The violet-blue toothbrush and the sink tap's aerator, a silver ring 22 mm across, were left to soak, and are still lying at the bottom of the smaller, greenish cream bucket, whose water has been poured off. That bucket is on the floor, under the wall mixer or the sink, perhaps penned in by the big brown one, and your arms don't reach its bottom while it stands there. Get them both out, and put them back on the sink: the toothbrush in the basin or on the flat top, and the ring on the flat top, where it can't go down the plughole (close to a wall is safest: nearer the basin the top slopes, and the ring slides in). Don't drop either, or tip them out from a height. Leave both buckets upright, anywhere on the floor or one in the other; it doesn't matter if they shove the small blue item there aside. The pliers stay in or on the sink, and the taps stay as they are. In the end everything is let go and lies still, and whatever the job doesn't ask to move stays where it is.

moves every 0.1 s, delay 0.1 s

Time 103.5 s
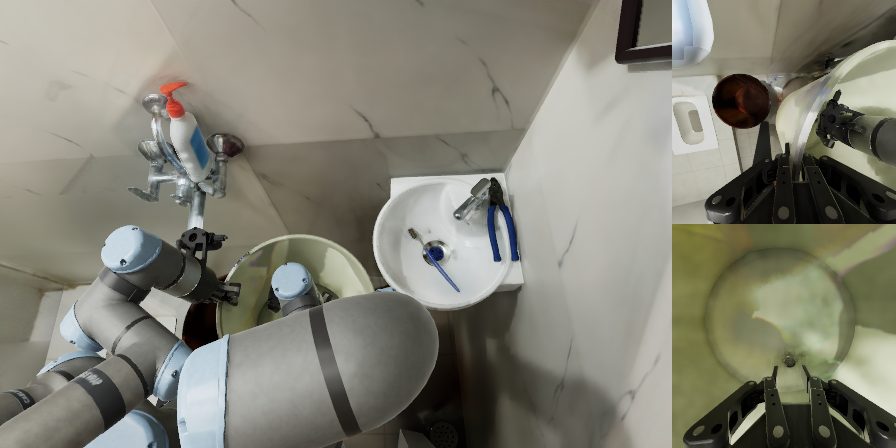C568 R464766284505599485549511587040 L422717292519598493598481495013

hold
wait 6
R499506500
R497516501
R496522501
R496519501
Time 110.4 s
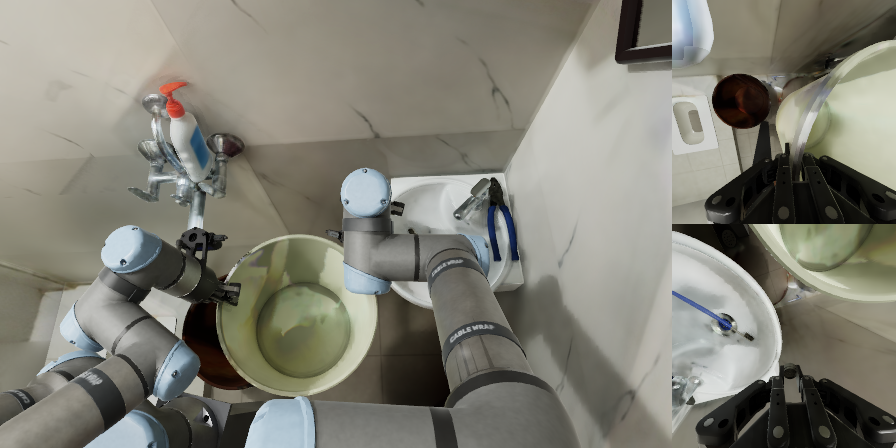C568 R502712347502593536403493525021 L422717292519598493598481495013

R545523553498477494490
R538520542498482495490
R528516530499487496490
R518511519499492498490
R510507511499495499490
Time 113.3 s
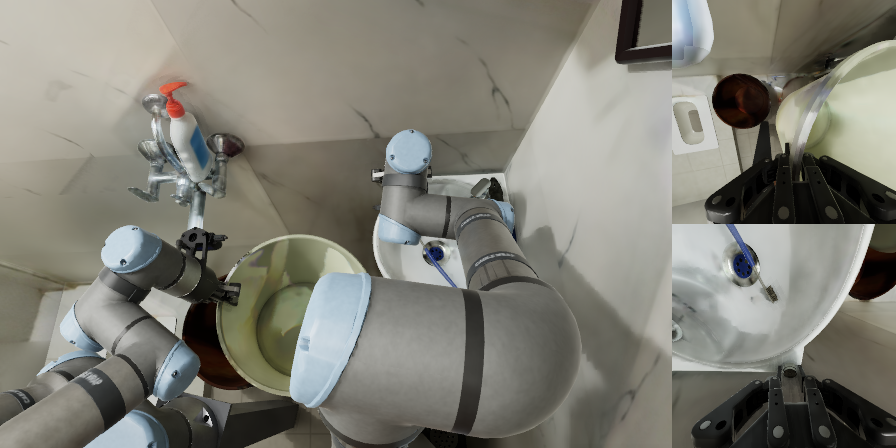C568 R517724367499594534400500499033 L422717292519598493598481495013

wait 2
R501491495
R504470482498500500500
R507444463496500500500
R509424444494500500500
R509418433494500500500
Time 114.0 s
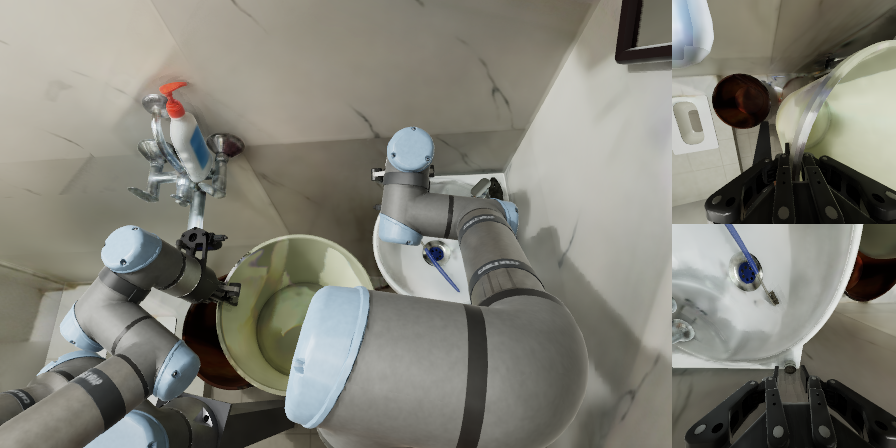C568 R517718364500594533400500499037 L422717292519598493598481495013

R507429437494500500500
R504450453496500500500
R502470469
R501484483
R501493491
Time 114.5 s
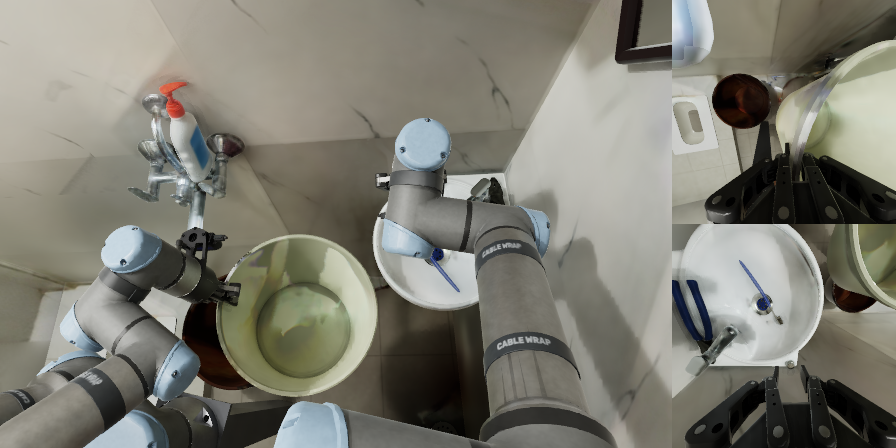C568 R519699348500596528400500499037 L422717292519598493598481495013

R501497495
R500498497
R500499498
hold
hold
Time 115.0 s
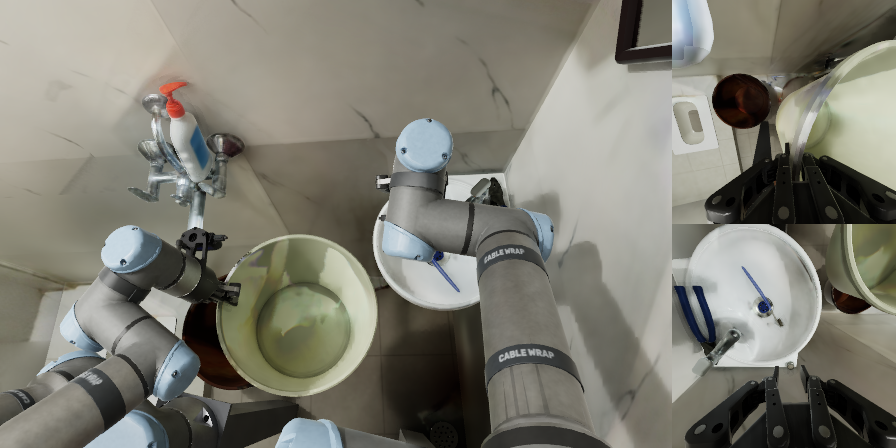C568 R519698346500596528400500499037 L422717292519598493598481495013

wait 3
L502502500500502500490
L508507501500506499490
L517516503500513498490
L528527504499522497490
L538540503499530495490
L546551501499537494490
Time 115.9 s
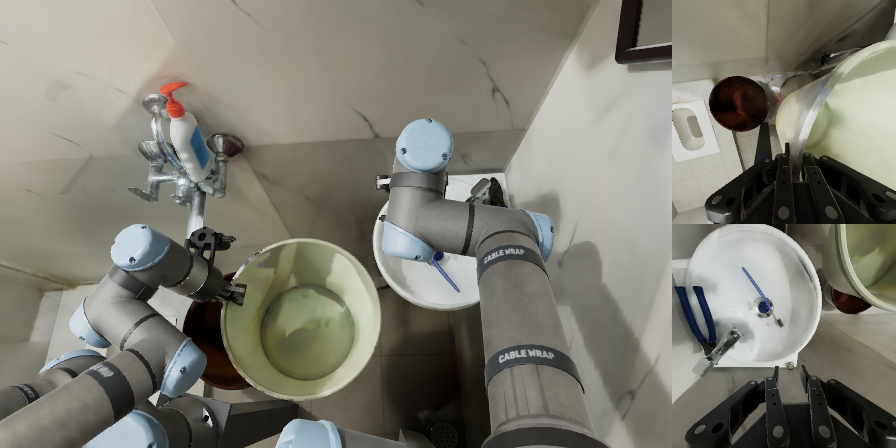C568 R519698346500596528400500499037 L426720293519598492597480486013

L551561497500543492490
L553570491500547491490
L551576484500549489490
L546579477500550489490
L539578472499548488490
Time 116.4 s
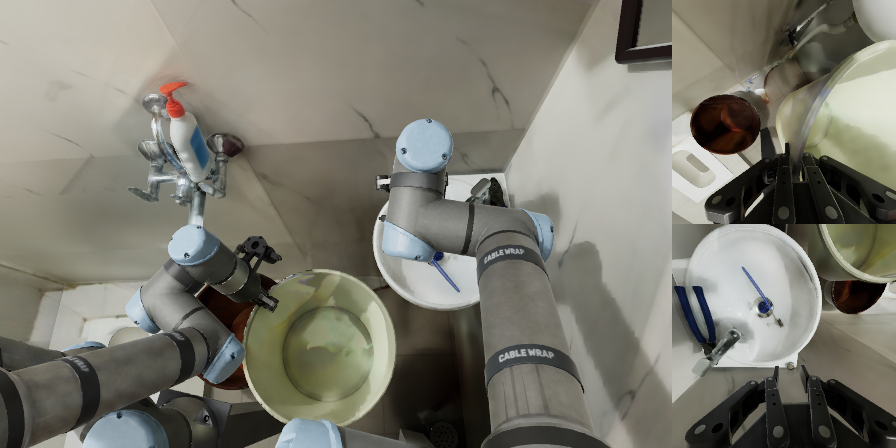C568 R519698346500596527400500499037 L441738292521596482580472446013

L531574468499545489490
L524566468499540489490
L517555470499533491490
L511540476500524493490
L506526484500516495490
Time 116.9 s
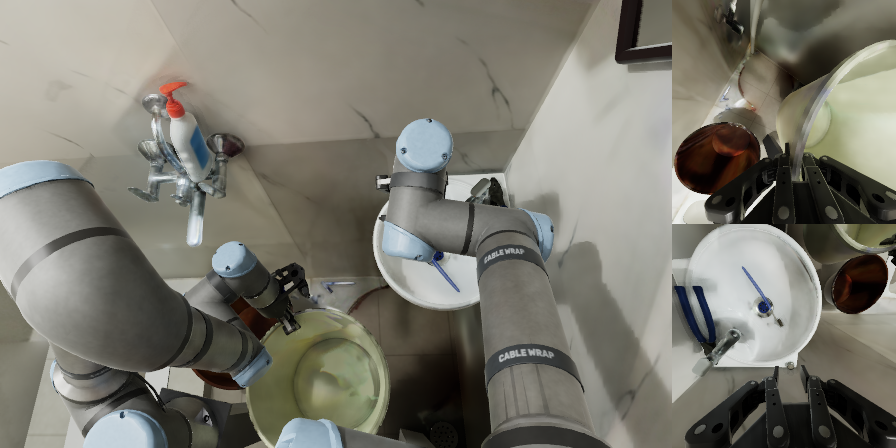C568 R519698347500596528400500499037 L450759283522593472545465418013

L503515490500509497490
L501508494500505499490
L500504497
L500502498
L500501499
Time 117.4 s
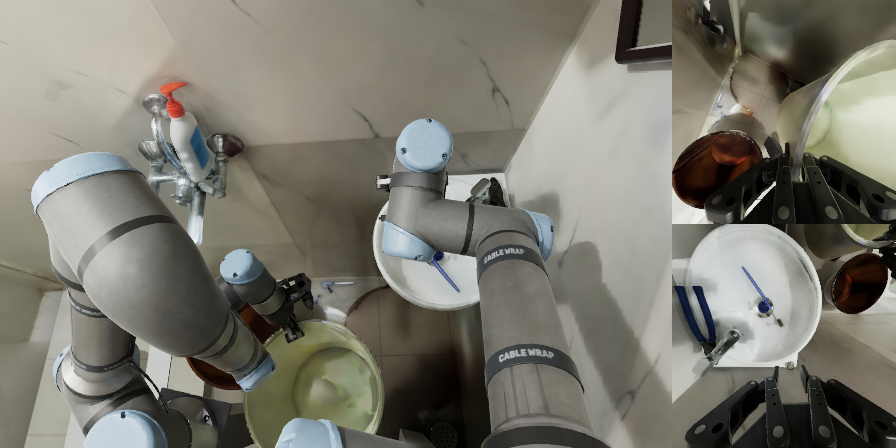C568 R519698347500596528400500499037 L451764280522593470535464414013

L501503501
L507507506
L515515513500499500490
L526524522500498501490
L536535531500496501490
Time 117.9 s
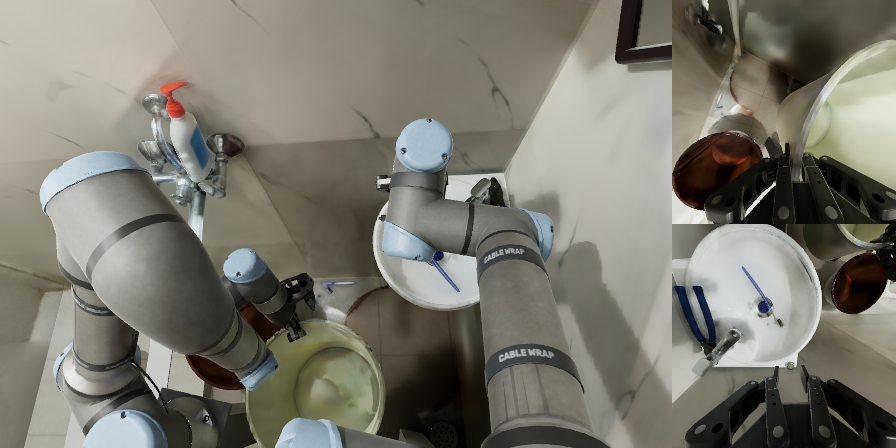C568 R519698346500596528400500499037 L453766282521593470535464414013

L546547539500495501490
L555560545500495502490
L561573550500494502490
L565586553500493502490
L567599554500493502490
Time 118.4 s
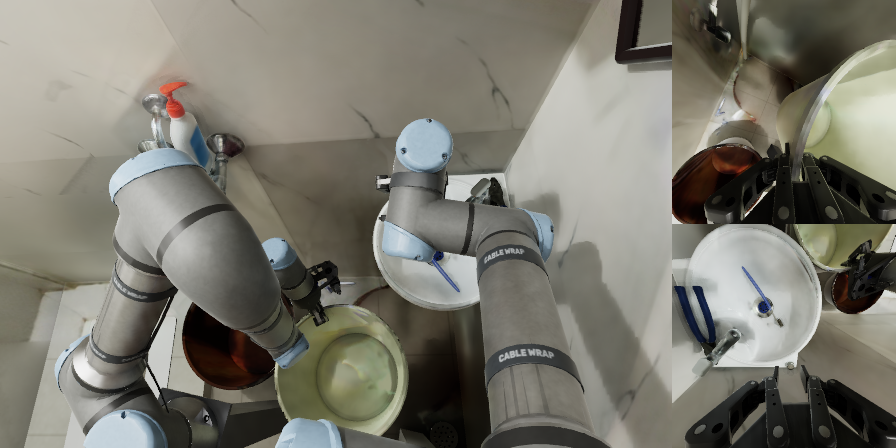C568 R519698346500596528400500499038 L467781293521593471539464415013

L551579541500494502490
L551588539500494502490
L549597537500494502490
L551613537500493502490
L539592529500494502490
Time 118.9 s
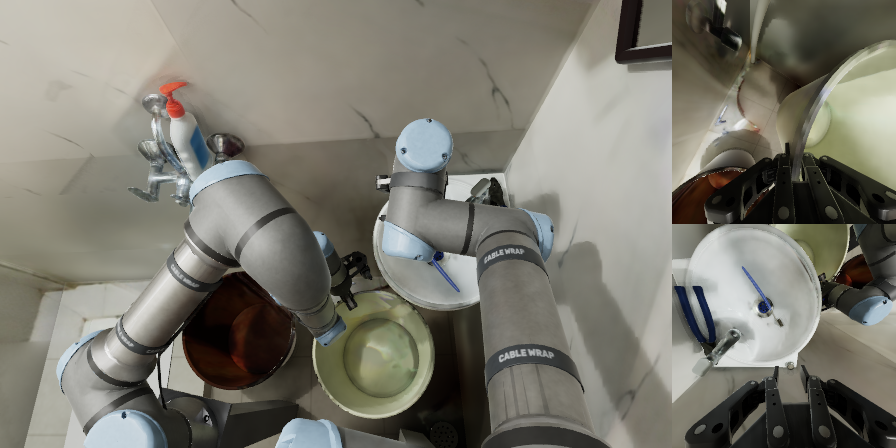C568 R519698346500596528400500499038 L484808307521594472545465418013

L537602526500493502490
L533610522500493502490
L530624519500492502490
L522599514500494502490
L517605509500493502490
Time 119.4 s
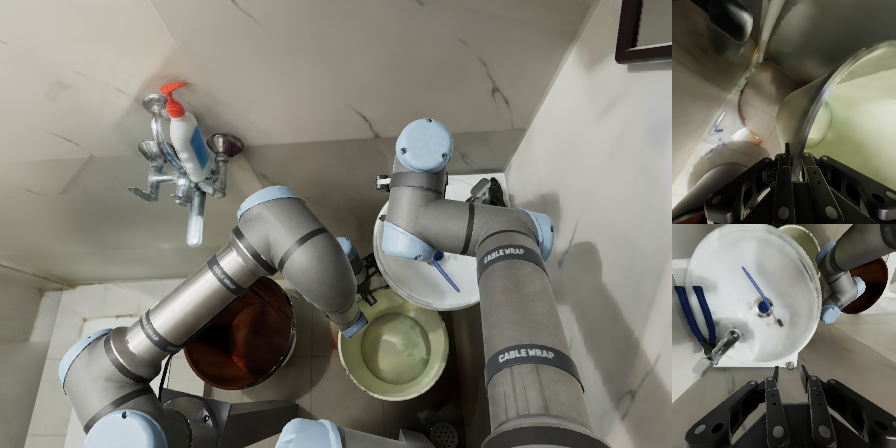C568 R519698346500596528400500499038 L496840315522594474551466421013

L511607505500493502490
L506616500500493502490
L501620495500492502490
L494618490500492502490
L489610486500492502490
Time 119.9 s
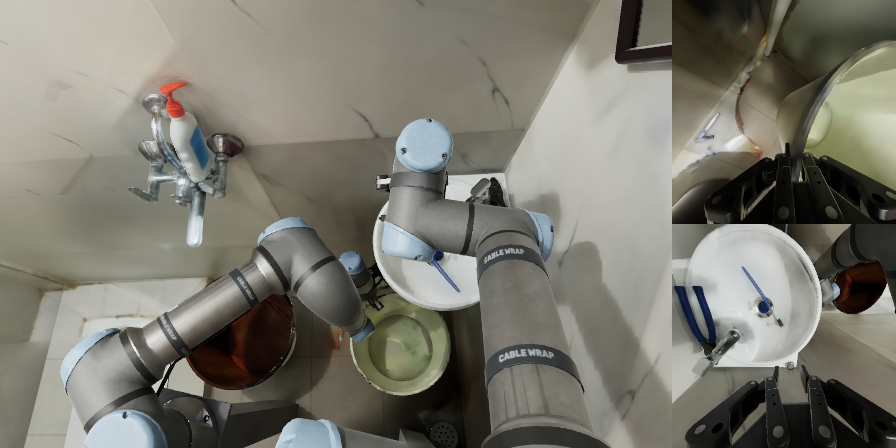C568 R519698346500596528400500499038 L499874316521594475557467425013

L484600484500493502490
L481588482500494501490
L480576482500494501490
L481562483500495501490
L483548486500496501490
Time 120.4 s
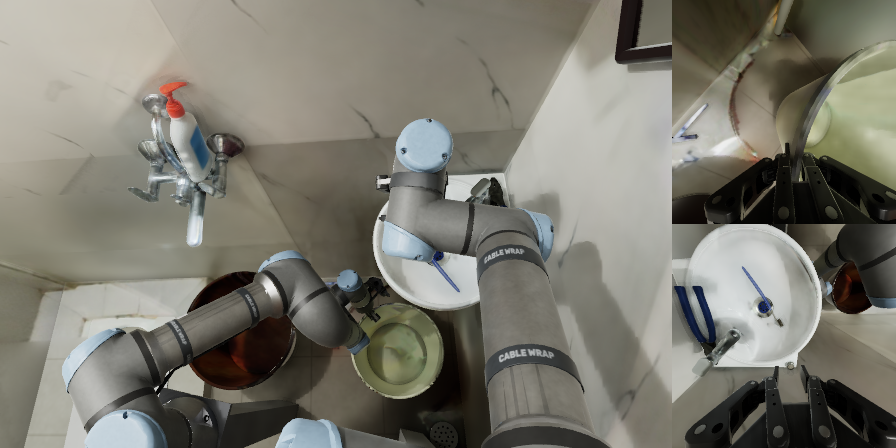C568 R519698346500596528400500499038 L495903312522595477563468429013

L487534489500497501490
L492521493
L495512497
L498506499
L499502500
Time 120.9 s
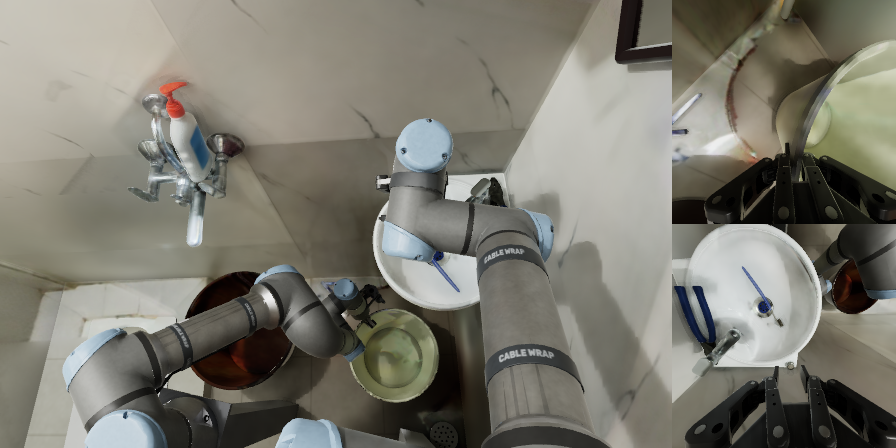C568 R519698346500596528400500499038 L491913308522595477565469431013

hold
hold
L499500500499500500540
L499500500499500500540
L500500500500500500540
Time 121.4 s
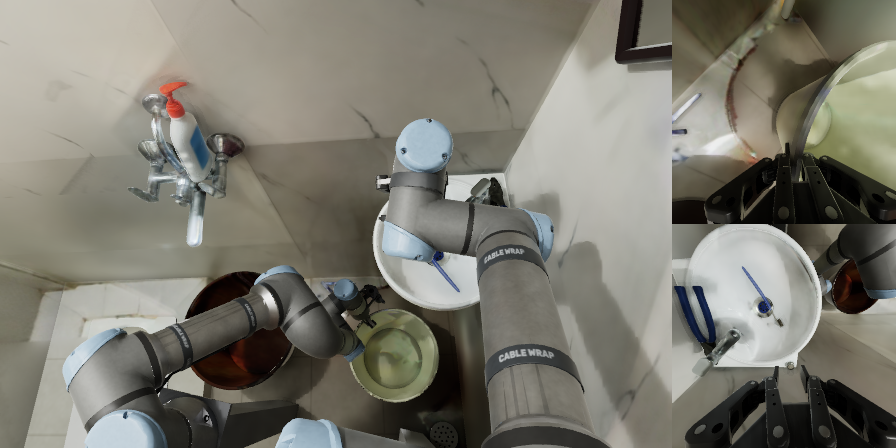C568 R519698346500596528400500499038 L491914308521595477565469431013

L501499501500500500540
L501499501500500500535
L501500501500500500521
L501500501500500500508
L501499501500500500507
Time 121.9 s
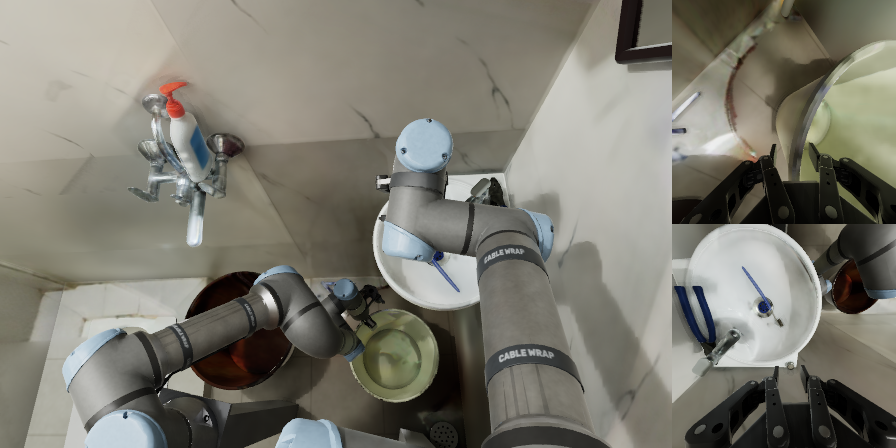C568 R519698346500596528400500499038 L491914308521595477565468431056

hold
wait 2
L500494502
L497481507
L494462512
L489445516
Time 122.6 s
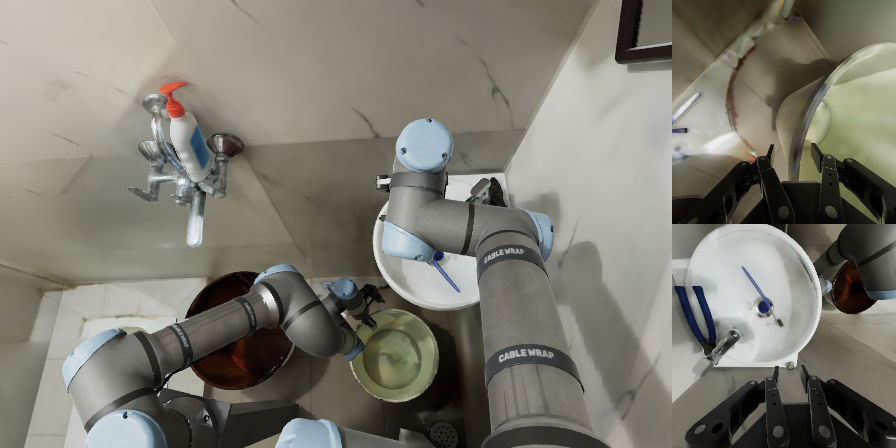C568 R519698346500596528400500499038 L491912309521595477565469431060

L486436516
L486441513
L489457508
L493473504
L496485502
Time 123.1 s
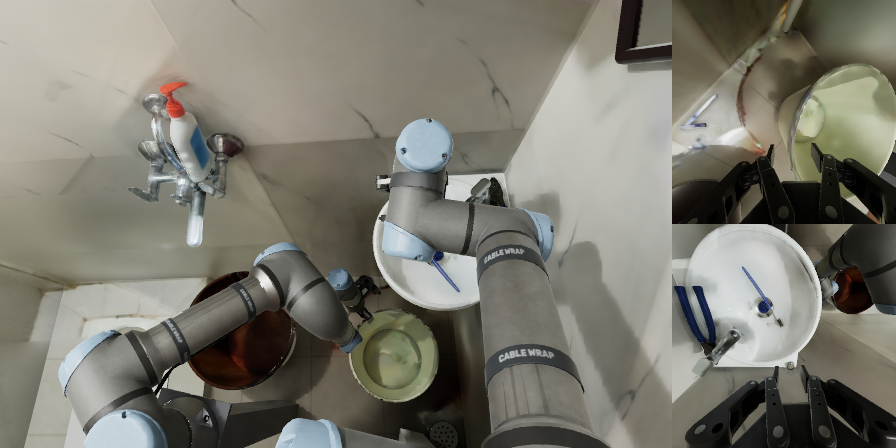C568 R519698346500596528400500499038 L487897313521595477565469431060

L498493501
L499496501
hold
hold
hold
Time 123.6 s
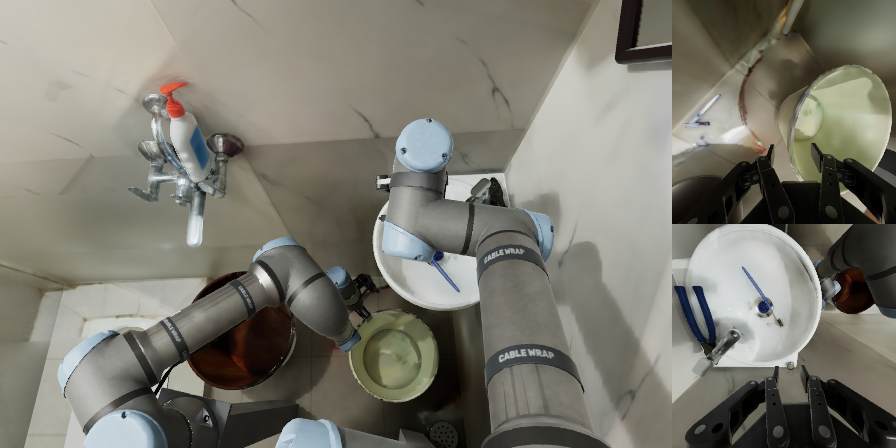C568 R519698346500596528400500499038 L486894313521595477565469431060

hold
hold
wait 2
L500502499
L499502498
L498502498
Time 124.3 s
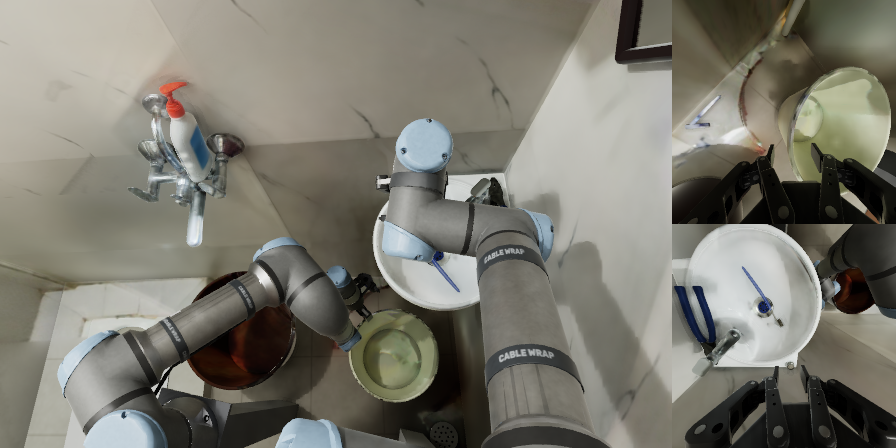C568 R519698346500596528400500499038 L487893314522595477565468431060

L499501498
hold
hold
hold
hold
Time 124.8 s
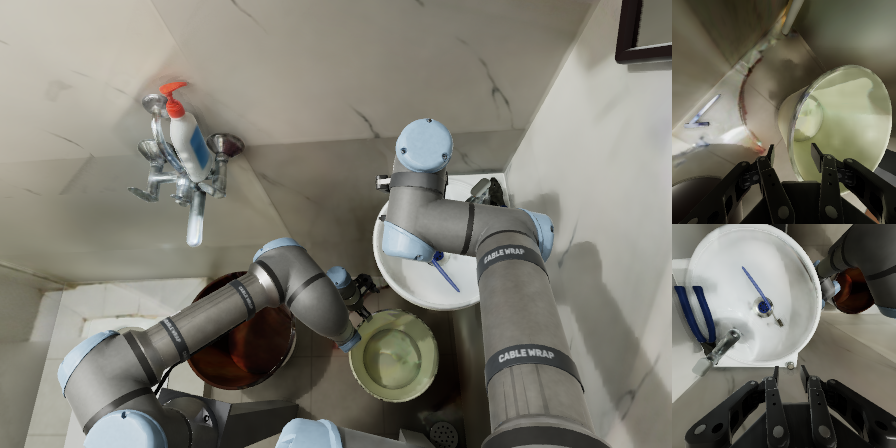C568 R519698346500596528400500499038 L486894313521595477565468431060

hold
hold
hold
hold
hold
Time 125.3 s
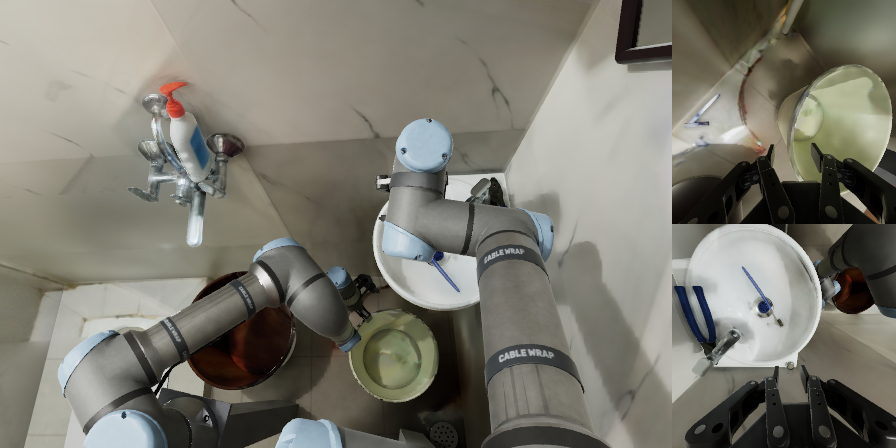C568 R519698346500596528400500499038 L486894313521595477565468431060

hold
hold
hold
hold
hold
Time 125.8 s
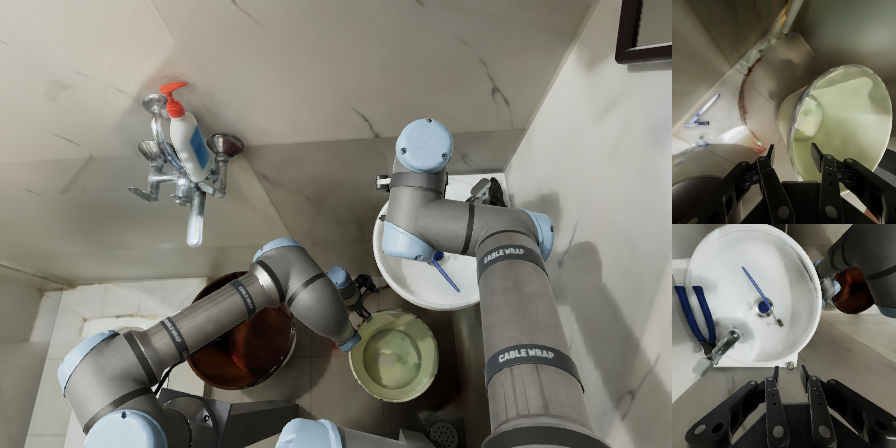C568 R519698346500596528400500499038 L486894313521595477565468431060

done
